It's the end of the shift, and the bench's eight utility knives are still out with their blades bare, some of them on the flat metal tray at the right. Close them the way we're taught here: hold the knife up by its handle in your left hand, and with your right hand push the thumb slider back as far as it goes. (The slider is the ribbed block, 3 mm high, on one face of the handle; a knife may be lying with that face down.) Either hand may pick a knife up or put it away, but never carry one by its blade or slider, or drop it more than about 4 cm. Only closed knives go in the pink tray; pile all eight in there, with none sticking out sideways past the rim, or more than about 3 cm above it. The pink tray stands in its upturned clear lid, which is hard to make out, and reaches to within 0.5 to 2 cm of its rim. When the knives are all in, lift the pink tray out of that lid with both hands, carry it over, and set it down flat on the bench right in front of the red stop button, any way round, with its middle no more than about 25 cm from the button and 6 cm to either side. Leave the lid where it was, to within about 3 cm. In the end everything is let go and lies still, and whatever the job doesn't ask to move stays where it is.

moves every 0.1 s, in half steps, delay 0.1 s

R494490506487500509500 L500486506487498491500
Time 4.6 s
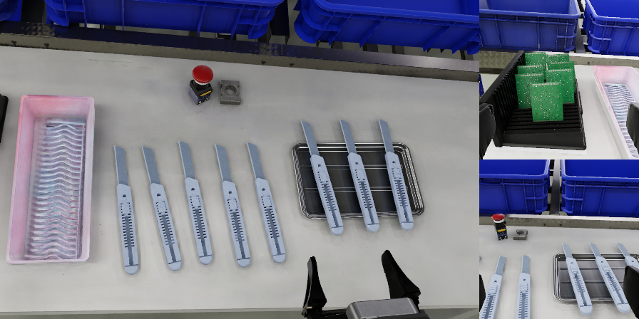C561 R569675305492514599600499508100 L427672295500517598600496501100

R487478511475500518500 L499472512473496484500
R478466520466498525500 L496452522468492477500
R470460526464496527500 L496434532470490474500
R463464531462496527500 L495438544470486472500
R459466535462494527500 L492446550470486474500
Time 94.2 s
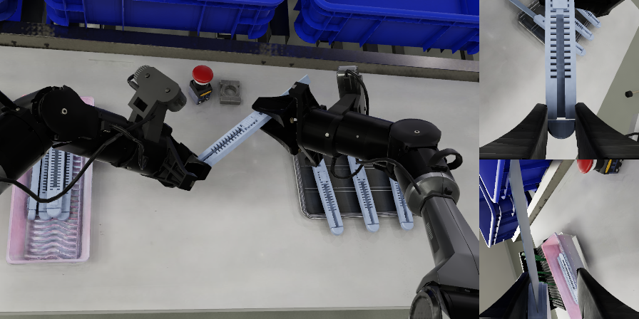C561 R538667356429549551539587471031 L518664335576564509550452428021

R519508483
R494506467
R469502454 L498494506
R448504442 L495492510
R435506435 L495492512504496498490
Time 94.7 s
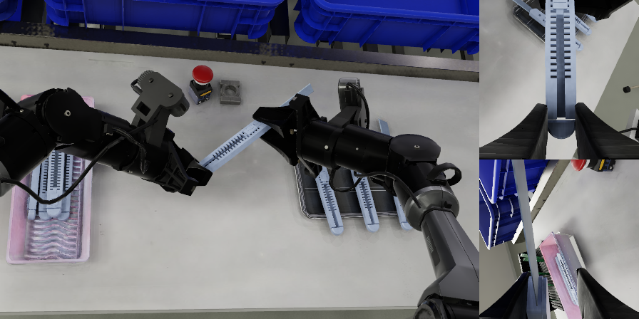C561 R536669351430548553538588470031 L519666333576565507549451427021

R435508435 L497492510
R431510432 L500492506
R431510431500494496500 L500494504
R431512431500494496500 L500494504
R454510450500494496500 L500494502
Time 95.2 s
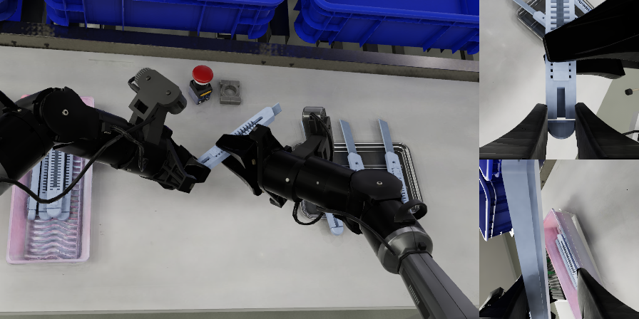C561 R524671340431548554538588470031 L518665334576565508549452428021

R474508468500494496500 L502496502
R491506483500494496500
R493506485500492496500
R493504483500490496500
R495502486500490496500
R493490485500490496500
R491480485500490496500
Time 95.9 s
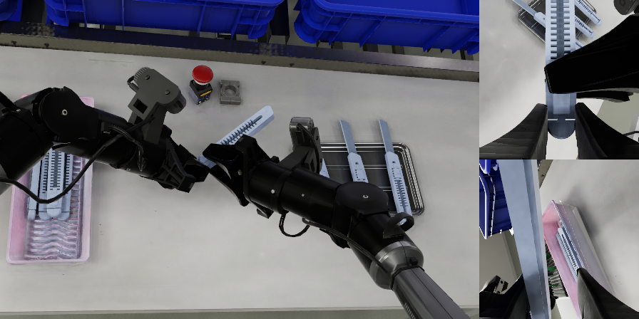C561 R521671338432548555537588469031 L518665335576565509549452427021

R502468472500490496500
R511458457502490496500
R527460462502490496500 L500506496
R542470477502492494500 L498508494
R563486495501492488500 L481522492497492508490
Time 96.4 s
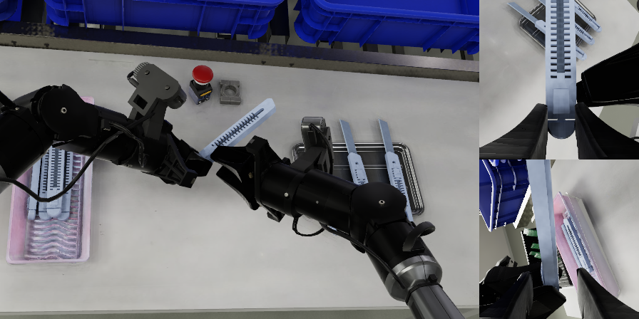C561 R525664333430548553537588470031 L518664336576563511550453427021

R574494504501490482500 L462534493499480514490
R572514508498484472500 L442548496501468518490
R567536509495478461500 L430556501502462522490
R565552511493474455505 L426560502504458524490
R565556513494474451505 L423560504504458524490
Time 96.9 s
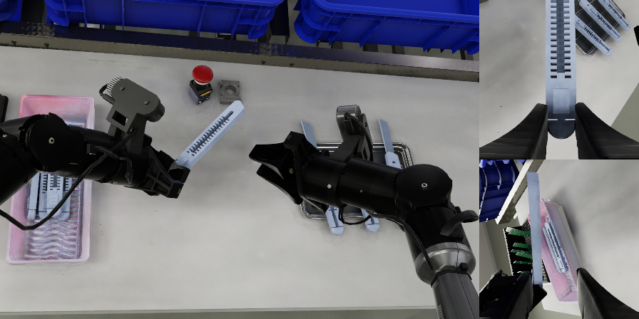C561 R539665335433560545554580474032 L508670335566571526568459439021

R565556515494474451505 L423560506506458525490
R567556517494474451500 L421560508506458525490
R571556517494474451500 L421558510508458525490
R573554518496476452500 L423558512510460527490
R573552518496476450505 L425554512510462525490
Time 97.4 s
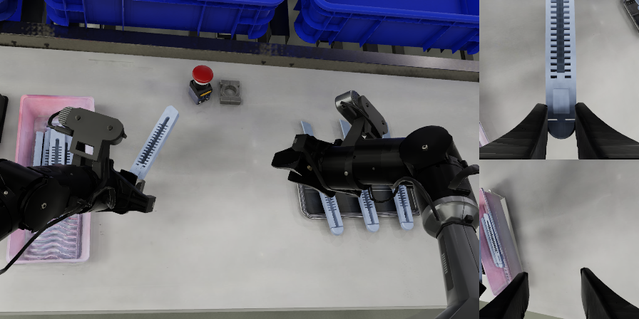C561 R550675339446579530579560483037 L493682335543580542589471464021

R575552518496476450505 L429552513512464525490
R575552518496474450505 L437546513512470523490
R575550518498474450500 L443542512512474523490
R571546517498474450500 L447540510510480523490
R569542517500474452500 L447542506506482525490
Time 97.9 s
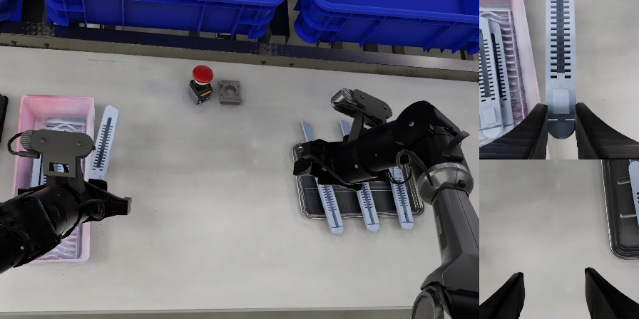C561 R561684341464591519593537494043 L481688336523581554597481486021

R565534519501478456500 L451542506504486524490
R561530519503480458500 L452544504504488526490
R547518518504486468500 L463538505504494524490
R542512521506486470505 L464534503502496524490
R542510521508486473505 L463532505502498524490
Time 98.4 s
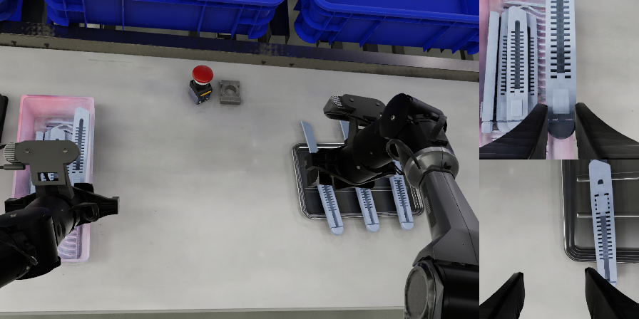C561 R569691342481598510598519505045 L475692336512581558599485501021

R540508521508488473500 L463530505502500526490
R538506521508488475500 L465530505502500526490
R538504521510488475500 L466530503502500526490
R538504521510488475500 L464528503502500526490
R533502519510490479500 L467526506504502524490
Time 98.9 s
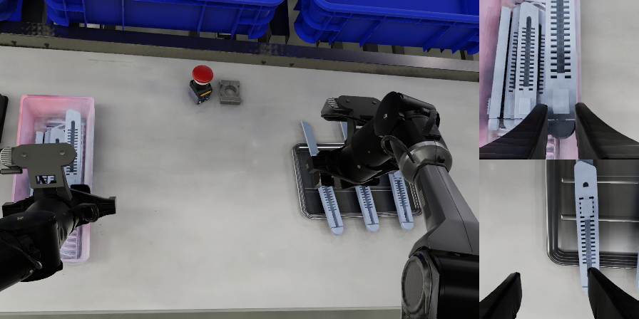C561 R571693343487599508599512509047 L473694336507581558599487505021

R533502519510490479500 L471522506504504522490
R535502519510490477500 L473520506502506522490
R535500521510490477500 L475518506502506522490
R531498518510490481500 L475518506502508522490
R527496518509492483500 L475518506502508522490
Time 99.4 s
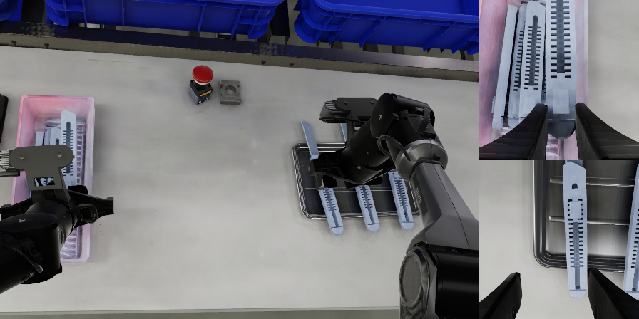C561 R574695344492599507599507512047 L472695336506581558599488507021

R525492518509494485500 L480514504502506520490
R525492518511494485500 L485506507503506514490
R525490518511494485500 L492500505503504510490
R525490516511494485500 L496498504502502504490
R521492512509494487500
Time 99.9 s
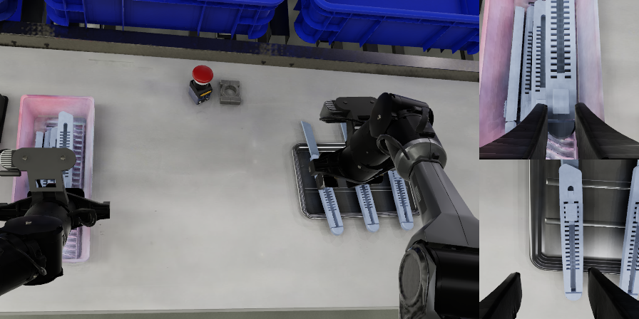C561 R575695345494599508599505513047 L470697337501581559600497504021

R513492507507496490500
R508494505504498494500
R504496500
hold
hold
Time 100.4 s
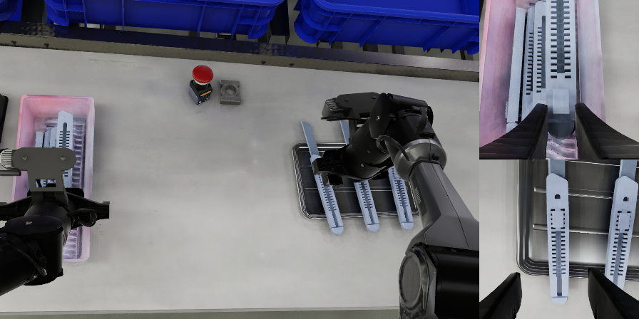C561 R577694346498599512599500516047 L470697337500581559600497503021

hold
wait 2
R499514508 L498518500
R501526516 L498536502
R500544526498502500500 L498550500
R500558532 L502554500
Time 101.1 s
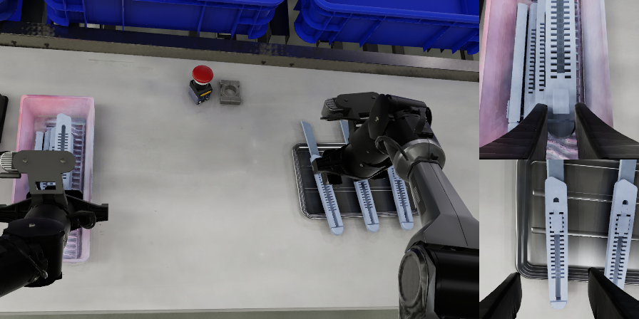C561 R577696347498599512599500516047 L469700337499581559600499504021

R499564536498504500494 L504536500
R501564536500502500494 L504518500
R500564526502502500495 L502504502
R501566518
R499544508
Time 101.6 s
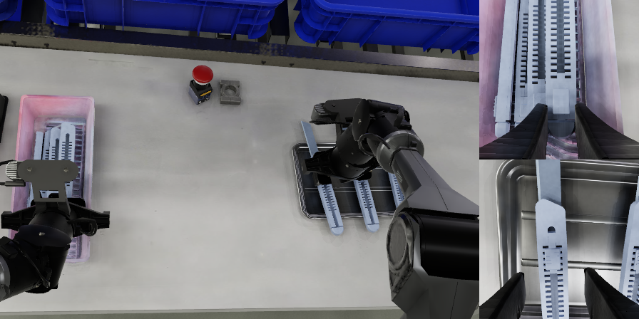C561 R577709353499599511599500514041 L470706337500581559600498502021

R498526502
R498508500 L498500500500498500514
R498504502 L498500500500498500511
R498504500 L498500500500500500509
R498504500
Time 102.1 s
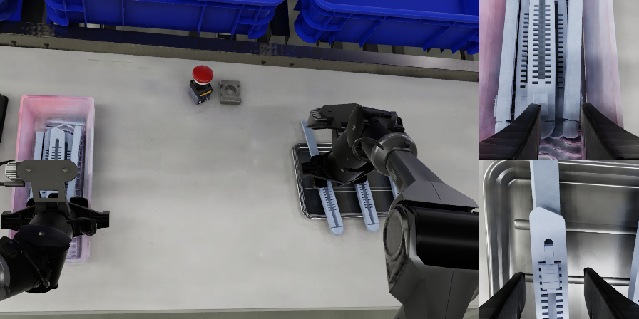C561 R577713353499599512599499514041 L470706337500581559600497503031

R498504500
hold
L506474498500502502500
L514446499502506502500
L538436501501518508500
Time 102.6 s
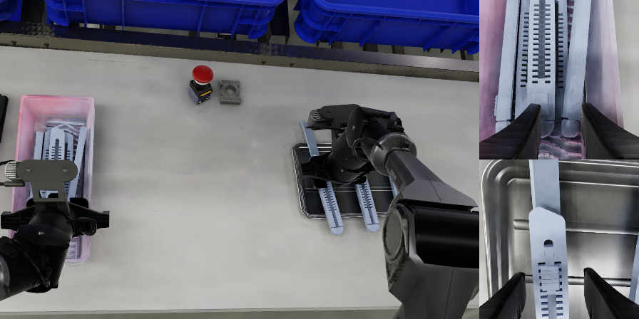C561 R577714353499599511599499514041 L470704337500581558600498503031

L562436503503528510500
L578446502503534512505
L582450500503536512505
R500500500500500500460 L584452500503538512505
R500500500500500500460 L584456500501538514500
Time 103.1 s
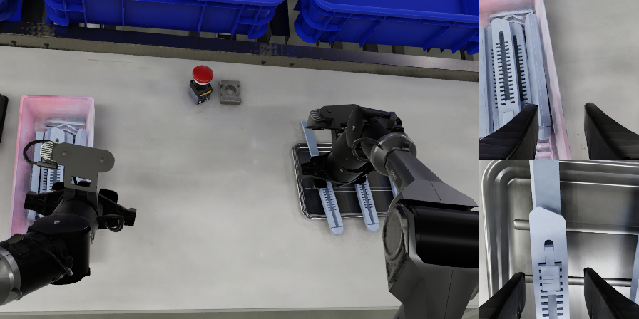C561 R577714353499599511599499514034 L482694337505580559599506485035

R500500500500500500474 L586458499501538514500
R500500500500500500478 L588456499501540514500
R498470500500502500478 L586456499501538512505
R496440500500504502478 L584456498503538510505
R494434498 L568464499504530506500
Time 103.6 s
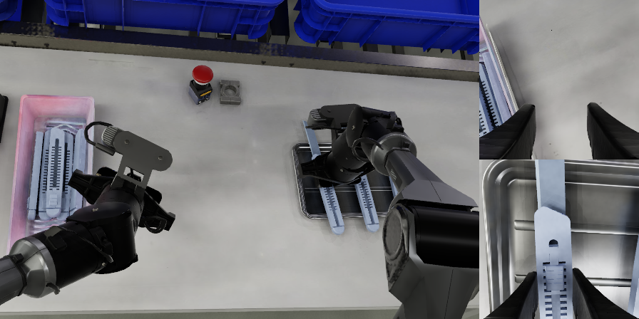C561 R577713353499599512599499514023 L497688337509582557591517462040

R480434498502518506490 L572460500504532506500
R466442499501532512490 L582454500504536506500
R456448501503542516490 L590448499504538506500
R452448500503544518490 L591446497504540506500
R452450500503546518490 L584448498504536504506
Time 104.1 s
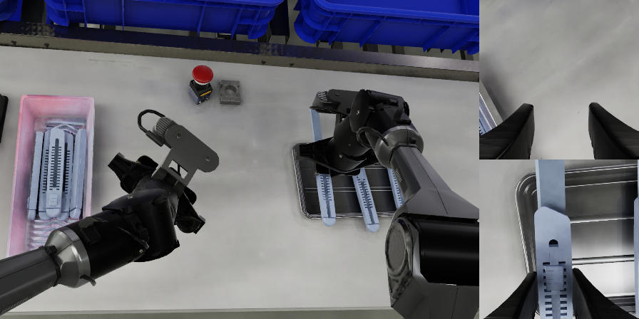C561 R571702353494599513600506494023 L511682336512584554578525443041

R452450500503546518490 L578448498506534502506
R452450500503546518490 L572450498506532500500
R450450500502546520490 L568450499506530500500
R450450502502546520490 L562450499506526498500
R450450502502546520490 L560452499506524496500
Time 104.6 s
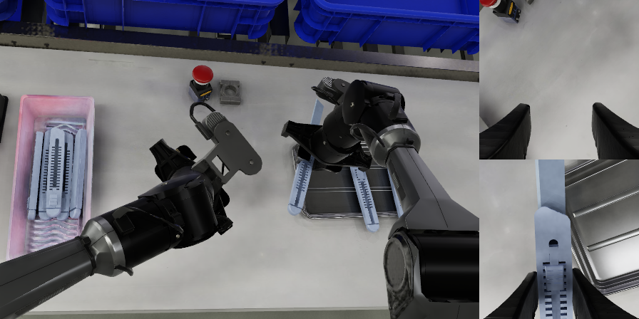C561 R561695353488598517591518462023 L522679336514586550565530430046

R452450502503546518490 L554452498506522494500
R452450502503546518490 L552452498507520492500
R454452502505544518490 L548452498509518491500
R460456503505538516490 L544454499509516491500
R466462503505532514490 L540454499509514489500
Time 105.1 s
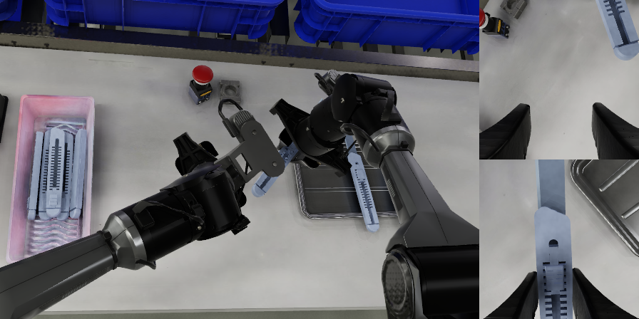C561 R553688353484596521574526438023 L527677336515586548558532425046

R477470506503520510490 L534458499507512488500
R481472507503516508490 L530458498507510487500
R483472509506514506490 L530458498507510487500
R482474505506514506490 L528458500509508487500
R482472505506514506490 L528458500509508485500
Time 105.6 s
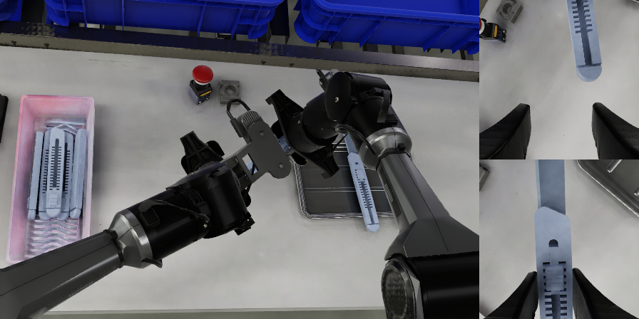C561 R548685353482595524562530427023 L528677335515587547555532423046

R483472507506514506490 L528460500509508485500
R485474509506516506490 L524462500509506487500
R489476509506512504490 L518468501507504488500
R493478510506506502490 L510478501505502492500
R497480510506502502490 L504486502
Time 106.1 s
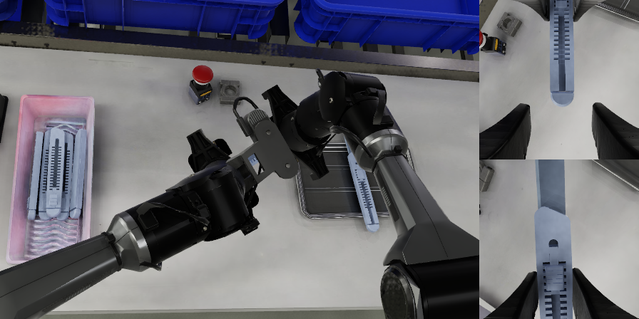C561 R545683353481595525554531422023 L531673335521584549555532423046

R499482508506500500490 L502494502
R499484508506500500490
R501484508506500500490
R500486506
R500490504
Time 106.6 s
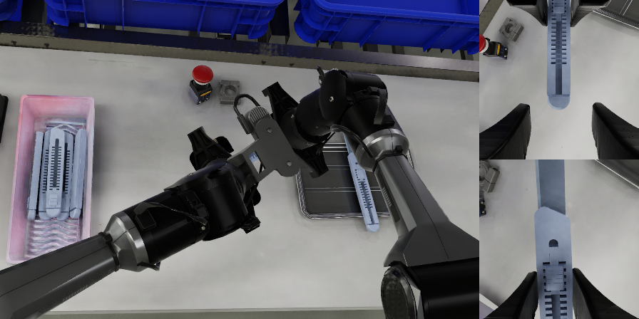C561 R545682353481594527554533423023 L531672335522584550555532423046

R502496504
hold
hold
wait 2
L503514512498500504500
L506526525495498508500
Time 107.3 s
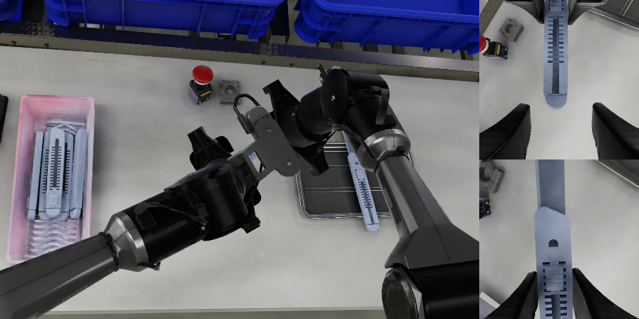C561 R545681354481594528554534423023 L532672335522584550556531423046

L506538533491496511494
L500552532489496515494
L495542518489498511500
L494526506493500508500
L494512500496500504500
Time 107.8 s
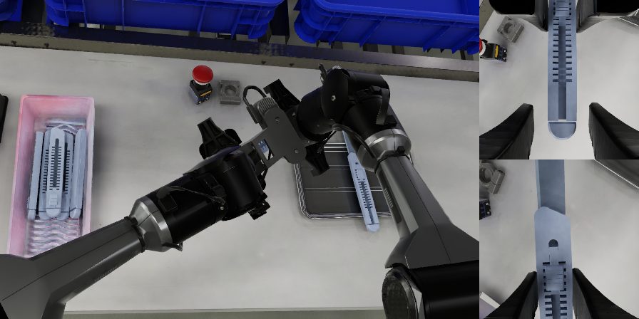C561 R545681354481594528554534423023 L534678341518586548555532423042

L494506498
L494508498
L492508497
L494508498
L494506498
L496504498498500502460
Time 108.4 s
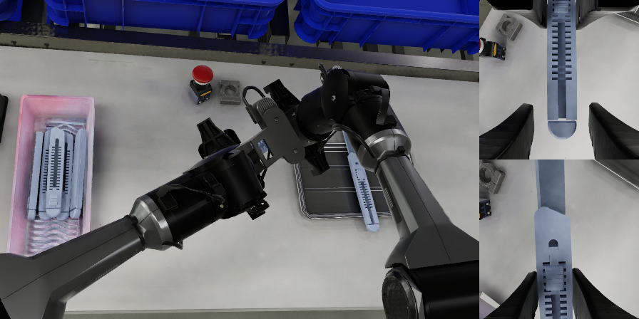C561 R545681354481594528554534423023 L533678341517587547555531423042

L498504500498500502460
L498502500498500502474
L498502500500500502480
L498502500500498502480
L498502500500498500480
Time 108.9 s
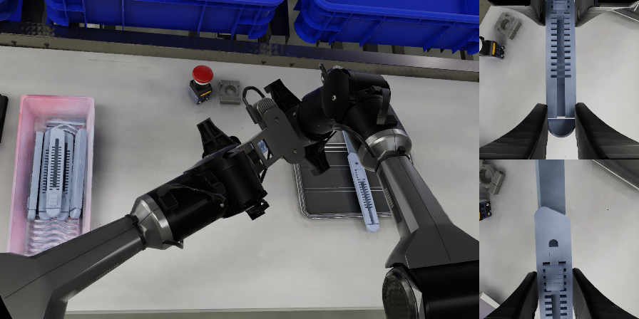C561 R546681354481594528554534423023 L533678341517587547555531422021

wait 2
R498500498500498500522
R498500498500498500522
R498502498500500500518
hold
L504496502
L504496502
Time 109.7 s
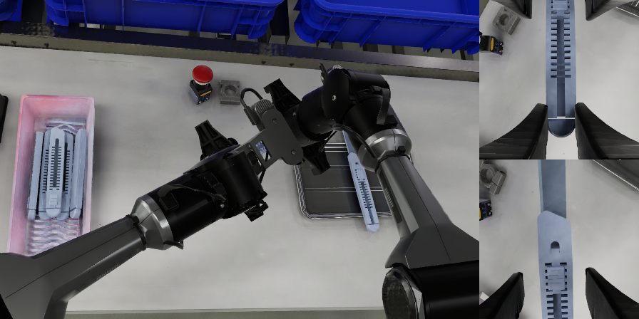C561 R546681354481594528554534423044 L533679341516587546556531423021

L502496502
L502496502
L504496502
R507470490 L504494502
R513442483502498500500 L502494500
R513444483 L502496500
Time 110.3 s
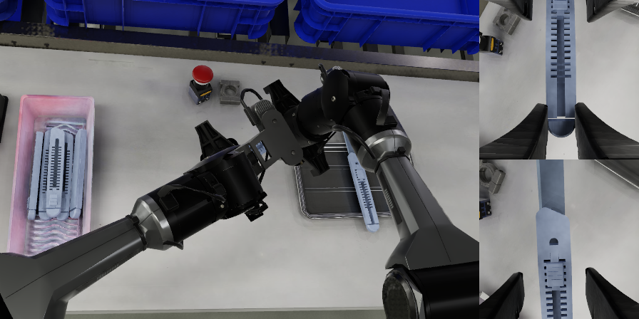C561 R546678353480594528554534423044 L533679341516587546555531423021

R515440485511496509500 L500488500495502492490
R517442487521492518500 L496482500489504483490
R517442489528488524500 L492474497482506473490
R514446495534486529500 L492468495479508464490
R510450499536486529500 L494466494477508460490
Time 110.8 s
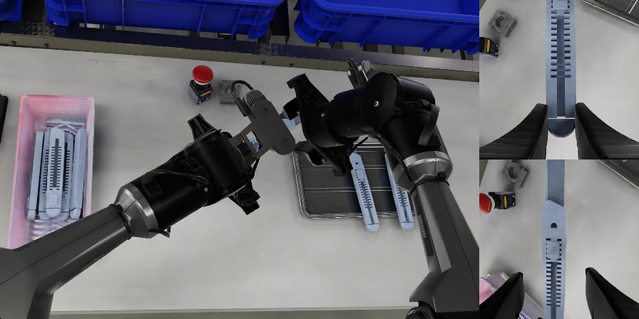C561 R549668350471588538553548430044 L531677341524588541557522421021

R508452503536486529500 L499466490477510460490
R506454504536488531500 L501468488477510458490
R506456506538488531500 L503466486475510456490
R503456510538488533487 L505464486475510456490
R499454512538486533487 L507460488475508454490
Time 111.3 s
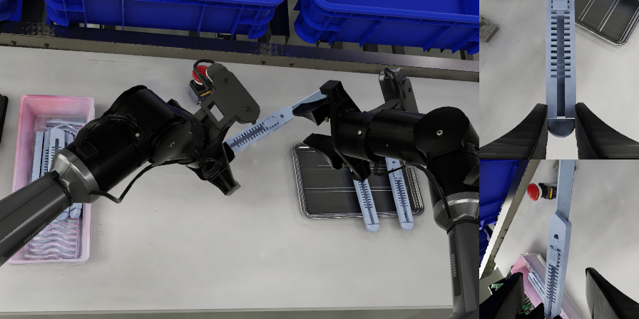C561 R553659349451568555547574451038 L526670342548584525555493417021

R495452512537486535493 L509460487473508454490
R491452507535484537500 L511458487474508452490
R488462503526486530500 L513460485475508456490
R484472501514490521500 L514464481477508460490
R484482501507492517500 L514466479479508464490
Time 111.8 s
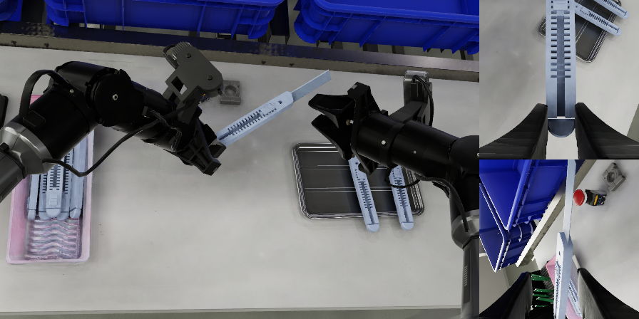C561 R555654351441549564539587469032 L524664343566574514550472418021

R484486499503494514500 L516468477480508468490
R486486499501494514500 L518474479484506477490
R486484499501494514500 L522478480487504481490
R488488501501494512500 L522480478487504483490
R492492501501496510500 L522480478489504485490
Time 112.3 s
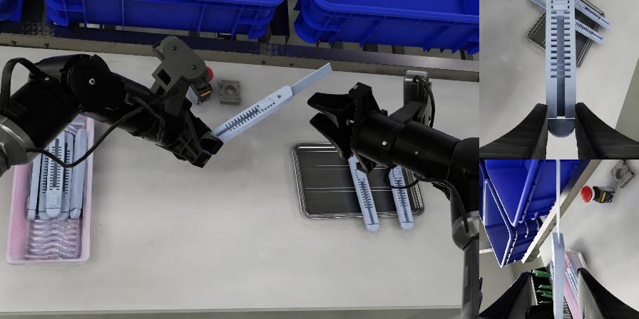C561 R553653350438546563536589471032 L522662343572569510546464419021

R496496504 L522480480489504485490
R498496502 L519484483489502487490
L515486487491502489490
L511490491495500492490
L508492495496500494490
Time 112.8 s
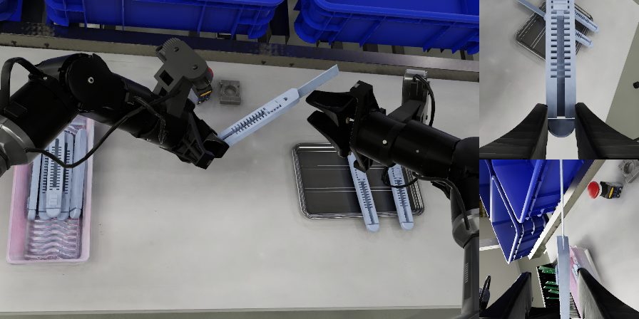C561 R553653351435544563533590472032 L524660341576565506543458420021

L504496498
hold
hold
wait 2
R492522519500500498500
R485544539500498494500
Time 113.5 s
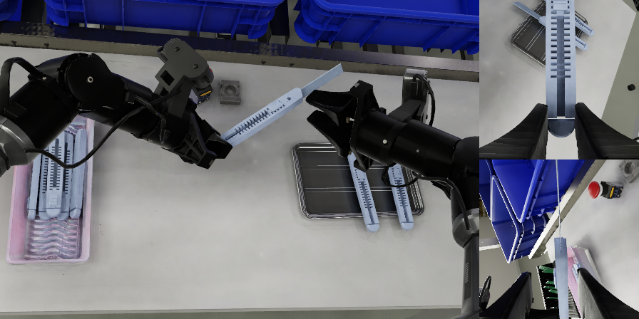C561 R553653351435544563533590472032 L525659340577564506542457420021

R487546541502498494500
R480540549502500494500
R470534554
R481522535
R495514510
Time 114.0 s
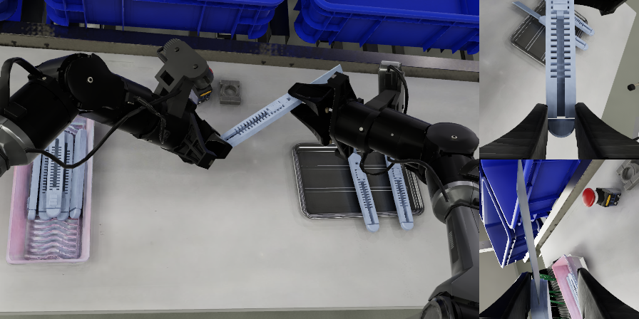C561 R548661360435545561534589471032 L525659340576564506542457420021

R509508489
R516510479
R514506481
R509500485 L500498504
R486504475 L497496508
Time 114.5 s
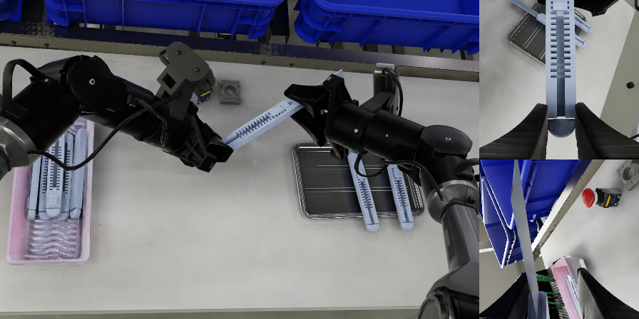C561 R549663359435544562534590472032 L525660339576564505541457420021

R467506463 L497496508
R449512454 L498496506
R440514449 L500496506
R438514449 L500498504
R438516447 L504498500
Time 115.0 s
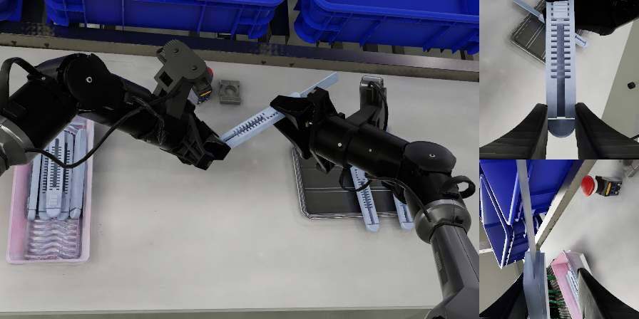C561 R541664353437544564533590471032 L524660340576565505542457420021

R434518445500494496500 L504498500
R434518445500494496500 L504498498
R434518445500494496500 L504498498
R436520445500494494500 L504498498
R455516458500492494500 L502498496
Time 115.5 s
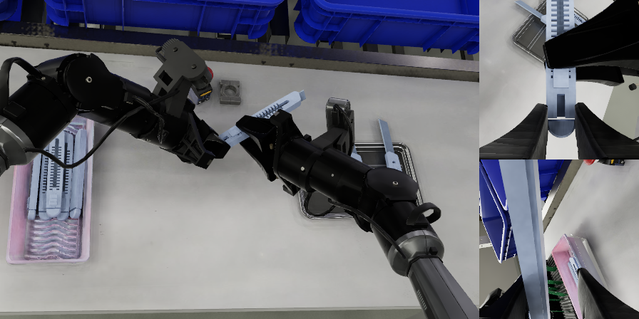C561 R529666345437544565532590470032 L524660341576565506543457420021

R474512470502492494500 L502498496
R488510479502490494500 L502498496
R489510481500490494500 L502498496
R489508481501488492500 L502498496
R492506479500488494500
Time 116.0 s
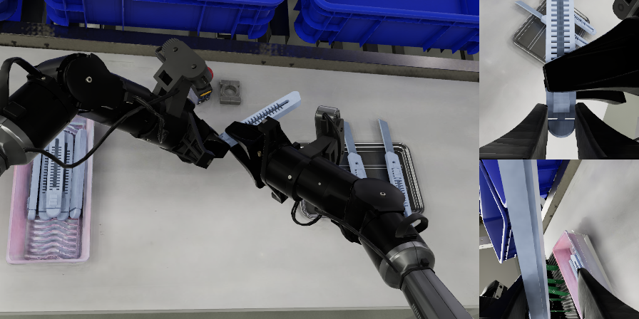C561 R528666344438543566531590470032 L524660341576565506543457420021

R491494481500488494500
R489484481500488494500
R497472466500488494500
R504462450502488494500
R520464453502488494500 L498504500
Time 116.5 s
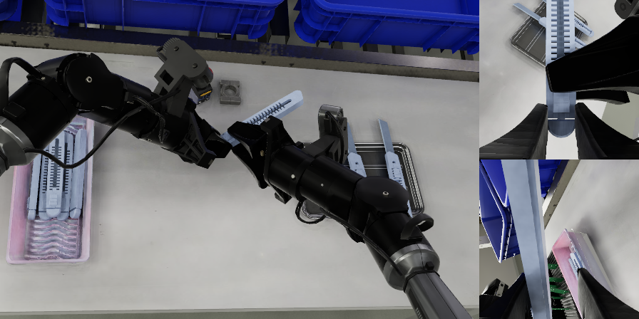C561 R529663341437544564532590470032 L525659340577563506542457420021

R539474469502492494500 L496508502
R561490485499492488500 L476520500500492506490
R573496492499490484500 L458532499501482510490
R575516496496482472500 L438544497501472514490
R572538502491478463500 L426552500503464518490
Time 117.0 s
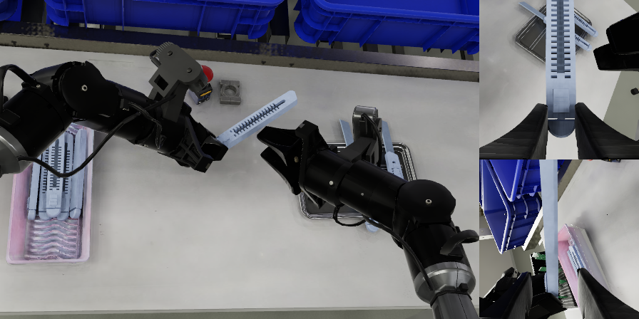C561 R539658339436546562536589472032 L522660340576565511547458422021

R572558506487474455500 L418556502503462518490
R574564508488474453500 L418558502504460520490
R576564508488474453505 L418560502504462520490
R576562508488474453505 L418560502504462520490
R578560508488474453506 L418560502504462520490
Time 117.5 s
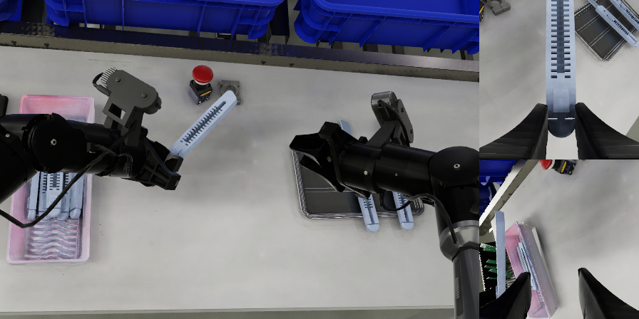C561 R554667341443568546565572475036 L506669338562572532572465440021

R580560508488474453500 L418560502506462523490
R580560508490474453500 L417560504506464523490
R582560508490474453500 L417562506508464523490
R584558508490474451500 L417560506508466523490
R586556509490474451500 L419558506508466523490
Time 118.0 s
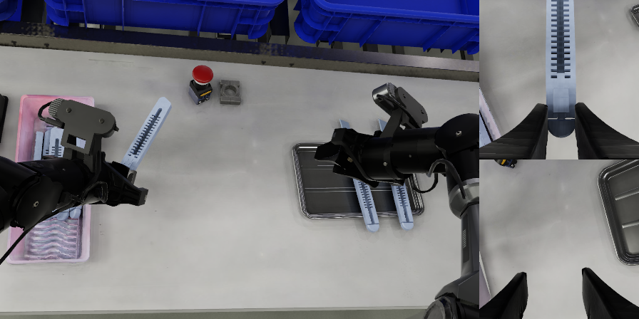C561 R568678344457585531585549484038 L490679337542578546589474463021

R586552509490474451506 L421556504508470523490
R584550508490474451506 L423554504508472523490
R578544506491476455505 L431552505508476523490
R572540506493476457500 L437550505508480523490
R566532507495478460500 L444546504506484525490
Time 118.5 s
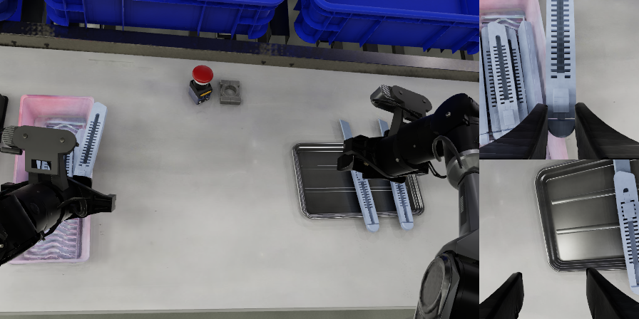C561 R580686346473594519596529493045 L476687336523580556597482486021

R560526507497480462500 L446544502504486524490
R548516508500486470500 L456538501502494524490
R545512510502488472500 L456538501502496524490
R543510509502486472500 L456538501502496526490
R541506509504488474500 L458536501500498526490
